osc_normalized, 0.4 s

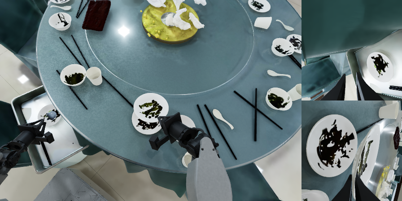R 631 -158 101, 21 74 -64, 28 58 77, 5. L 346 299 -59, 75 35 -56, -46 -32 -83, 16. Camera 421 -213 737, 36 19 -91, 57 -82 5

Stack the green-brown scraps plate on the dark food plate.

[-0.329, 0.607, -0.044, 0.060, -0.051, 0.372, 1.00, 0.096, -0.379, 0.578, 0.057, -0.049, -0.404, 0.50]
